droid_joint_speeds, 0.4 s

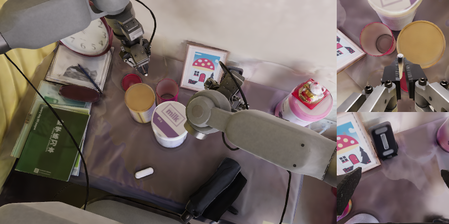R joints 28 50 -86 112 138 17 73, 512 -171 251, 50 -21 -84, -35 -94 3, 97. L joints -17 -55 58 -75 -11 -4 82, 493 102 261, -17 -26 -95, -75 66 -4, 7. Camera 159 -82 1090, 27 9 -96, 30 -95 0

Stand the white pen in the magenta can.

[0.00, 0.00, 0.00, 0.00, 0.00, 0.00, 0.00, 0.04, -0.10, -0.35, 0.24, 0.38, -0.32, -0.18, -0.02, 1.00]
